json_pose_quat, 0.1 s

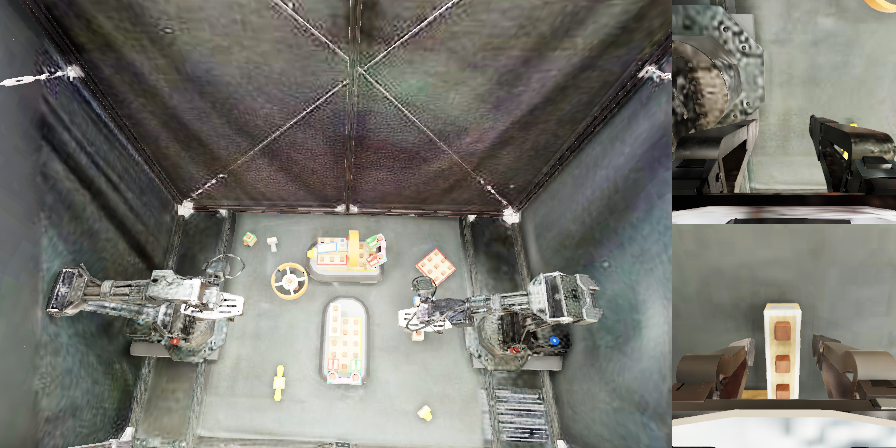R 16 -225 40, -1 1 -100, 1 100 1, 52. L -2 334 200, -1 -1 -100, 0 -100 1, 44. Camera -219 19 1228, 44 2 -90, 3 -100 0
{"right": {"position": [0.016, -0.225, 0.040], "rotation": [0.004, -0.005, -1.000, -0.004], "gripper": 0.052}, "left": {"position": [-0.002, 0.334, 0.200], "rotation": [0.003, 1.000, -0.001, -0.004], "gripper": 0.044}}

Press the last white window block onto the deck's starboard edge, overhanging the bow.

{"right": {"position": [0.016, -0.226, 0.031], "rotation": [0.005, -0.010, -1.000, -0.001], "gripper": 0.053}, "left": {"gripper": 0.045}}
